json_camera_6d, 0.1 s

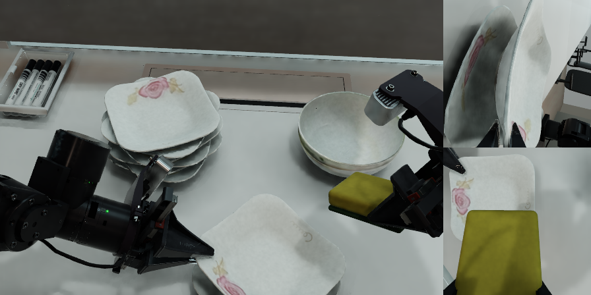R 170 56 490, -46 43 78, 70 -36 62, 47. L -25 127 602, 89 32 32, 45 -57 -68, 9. Camera 609, 0 -68 -74
{"right": {"position": [0.170, 0.056, 0.490], "rotation": [-0.550, -0.824, 0.137, 0.698, -0.364, 0.617], "gripper": 0.047}, "left": {"position": [-0.025, 0.127, 0.602], "rotation": [0.036, -0.753, 0.657, 0.454, -0.573, -0.682], "gripper": 0.009}}

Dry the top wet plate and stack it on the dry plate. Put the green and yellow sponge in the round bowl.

{"right": {"position": [0.168, 0.060, 0.487], "rotation": [-0.556, -0.819, 0.142, 0.681, -0.350, 0.643], "gripper": 0.002}, "left": {"position": [-0.022, 0.127, 0.596], "rotation": [0.063, -0.754, 0.654, 0.429, -0.571, -0.700], "gripper": 0.000}}
